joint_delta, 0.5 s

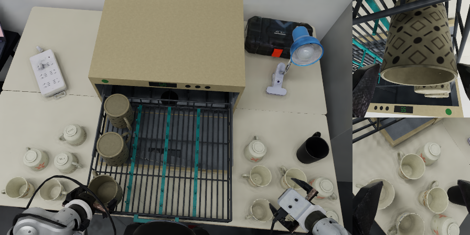R joints 30 -66 -64 -33 26 38 70, 214 -286 196, 62 34 -71, 73 -59 35, 82. L joints 15 83 58 -40 14 -71 -67, 179 186 184, 54 -17 -82, 29 96 -1, 82. Camera 78 -20 958, 40 3 -92, 7 -100 0

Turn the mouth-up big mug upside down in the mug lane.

L466498412481596538552501
